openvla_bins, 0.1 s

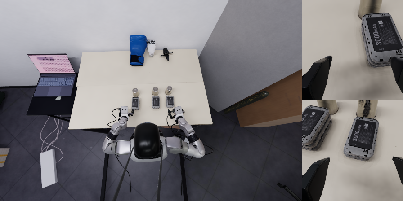R 182 70 958, -24 -56 80, 96 -26 10, 81. L -188 71 968, 7 -56 83, 100 8 -3, 73. Camera 1006, 0 -35 -94

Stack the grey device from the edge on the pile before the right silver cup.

done
